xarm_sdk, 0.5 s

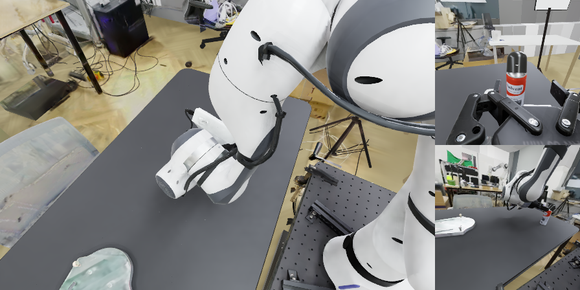R 433 -205 163, -12 -97 -21, -99 13 -4, 87. Camera 247 281 722, 30 -53 -79, -87 -50 0
arm.set_servo_cartesian([432.6, -205.1, 163.0, -170.3, -77.6, -107.1])
arm.set_gripper_position(850)

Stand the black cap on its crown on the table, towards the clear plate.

arm.set_servo_cartesian([438.1, -206.1, 166.8, -171.4, -77.2, -105.0])
